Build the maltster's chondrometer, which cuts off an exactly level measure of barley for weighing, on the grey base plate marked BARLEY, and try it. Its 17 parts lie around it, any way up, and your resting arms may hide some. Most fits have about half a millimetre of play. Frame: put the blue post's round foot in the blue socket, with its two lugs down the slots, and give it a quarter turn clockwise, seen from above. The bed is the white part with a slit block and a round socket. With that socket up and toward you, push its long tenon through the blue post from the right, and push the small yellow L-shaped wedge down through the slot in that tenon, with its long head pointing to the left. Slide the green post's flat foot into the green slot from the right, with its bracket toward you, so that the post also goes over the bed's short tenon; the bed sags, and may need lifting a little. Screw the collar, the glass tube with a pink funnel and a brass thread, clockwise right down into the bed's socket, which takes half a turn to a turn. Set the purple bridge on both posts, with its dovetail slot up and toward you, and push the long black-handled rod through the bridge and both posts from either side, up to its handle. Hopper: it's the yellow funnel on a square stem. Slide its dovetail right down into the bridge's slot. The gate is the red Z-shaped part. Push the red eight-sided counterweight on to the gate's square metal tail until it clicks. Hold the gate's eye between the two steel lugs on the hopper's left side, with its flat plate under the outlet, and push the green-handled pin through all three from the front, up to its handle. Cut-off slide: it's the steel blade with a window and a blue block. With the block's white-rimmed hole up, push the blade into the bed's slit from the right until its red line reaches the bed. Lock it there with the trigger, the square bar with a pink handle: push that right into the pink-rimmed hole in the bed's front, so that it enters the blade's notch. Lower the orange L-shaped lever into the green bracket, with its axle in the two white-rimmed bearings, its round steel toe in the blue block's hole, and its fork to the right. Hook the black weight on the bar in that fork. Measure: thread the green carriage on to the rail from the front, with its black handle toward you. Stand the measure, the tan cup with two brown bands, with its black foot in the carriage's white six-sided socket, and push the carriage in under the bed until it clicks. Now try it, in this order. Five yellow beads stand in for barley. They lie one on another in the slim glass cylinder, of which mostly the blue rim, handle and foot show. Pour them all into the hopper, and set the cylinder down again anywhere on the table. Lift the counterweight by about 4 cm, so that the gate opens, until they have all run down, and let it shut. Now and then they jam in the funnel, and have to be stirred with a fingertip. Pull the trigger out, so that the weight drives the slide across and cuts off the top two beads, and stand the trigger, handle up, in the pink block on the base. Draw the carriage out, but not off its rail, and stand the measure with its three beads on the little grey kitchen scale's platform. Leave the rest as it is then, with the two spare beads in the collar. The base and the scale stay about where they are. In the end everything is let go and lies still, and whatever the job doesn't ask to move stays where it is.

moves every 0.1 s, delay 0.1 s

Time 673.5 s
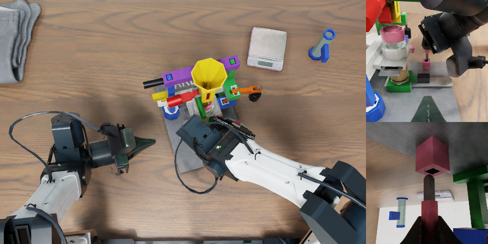C572 R537713318534570563412499548013 L486698302594520528529500404000

hold
hold
hold
hold
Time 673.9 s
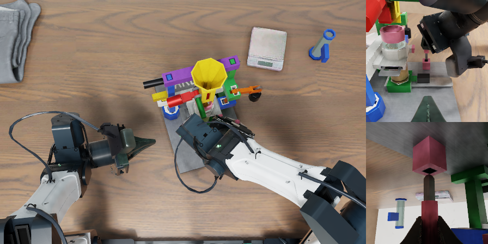C572 R537713318533570563412499548013 L486698302594520528529500404000

R499502500
R498504500
R498507499500499499490
R499508498
R500509498
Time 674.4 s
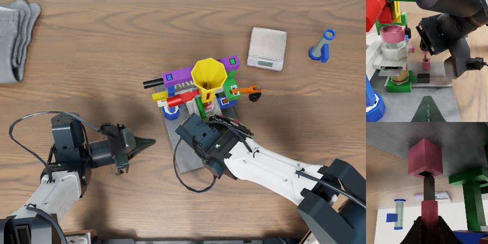C572 R536714319533570564412497548013 L486698302594520528529500404000

R502512496
R504512495
R505515493497499497490
R505518492497499497490
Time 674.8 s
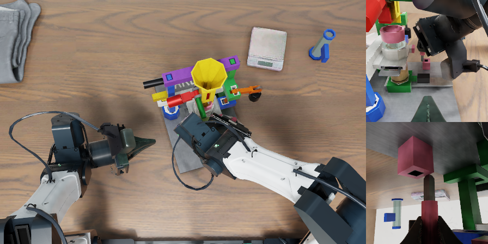C572 R534714321532568566412495548013 L486698302594520528529500404000

R506519490496499497490
R508518489496499497490
R508517489496500497490
R508516489496500496490
